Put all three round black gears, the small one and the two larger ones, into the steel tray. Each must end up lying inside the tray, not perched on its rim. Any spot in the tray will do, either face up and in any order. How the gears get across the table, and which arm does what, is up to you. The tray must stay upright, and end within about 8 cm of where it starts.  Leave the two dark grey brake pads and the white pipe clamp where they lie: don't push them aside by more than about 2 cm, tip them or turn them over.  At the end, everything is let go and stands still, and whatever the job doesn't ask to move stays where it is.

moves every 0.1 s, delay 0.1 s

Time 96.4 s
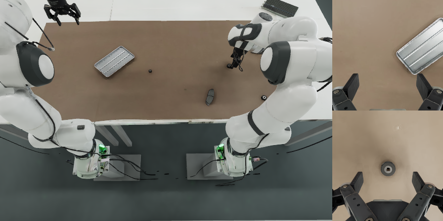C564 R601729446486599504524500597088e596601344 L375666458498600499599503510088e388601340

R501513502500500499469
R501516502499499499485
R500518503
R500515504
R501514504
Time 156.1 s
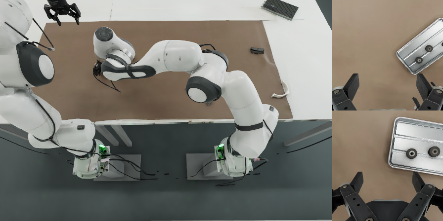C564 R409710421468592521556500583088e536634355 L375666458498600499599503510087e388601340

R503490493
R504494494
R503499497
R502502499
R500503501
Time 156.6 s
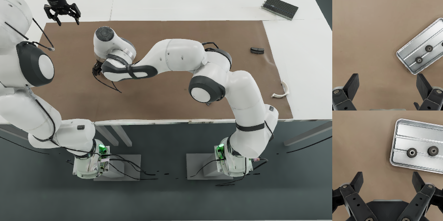C564 R410706419467592523556500583088e538630354 L375666458498600499599503510087e388601340

R498503501
R497501501
R497500501
R497500501
R497500501
R497500501
R497500501
R497500501
R497500501
R497500501
R497500502
R497501501
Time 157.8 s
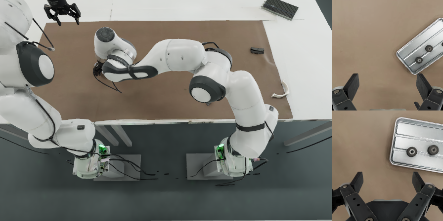C564 R410707419467592523556500583088e538630353 L375666458498600499599503510087e388601340

R498501501
R498502501
R499502501
hold
hold
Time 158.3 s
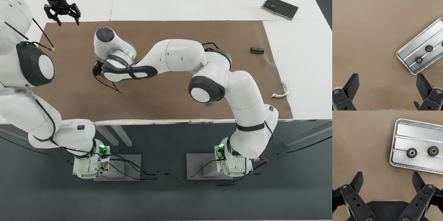C564 R410707420467592523556500583088e538631354 L375666458498600499599503510087e388601340

hold
hold
hold
hold
hold
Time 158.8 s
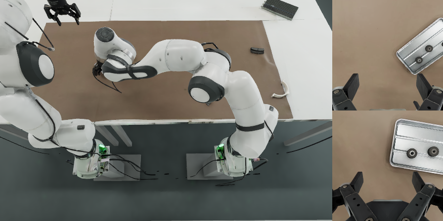C564 R409707420467591523556500583088e538631354 L375666458498600499599503510087e388601340

hold
hold
hold
hold
hold
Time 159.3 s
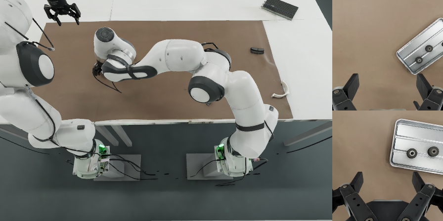C564 R409707420467591523556500583088e538631354 L375666458498600499599503510087e388601340

hold
hold
hold
hold
hold
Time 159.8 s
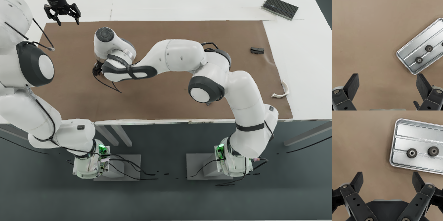C564 R410707420467592523556500583088e538631354 L375666458498600499599503510087e388601340

done
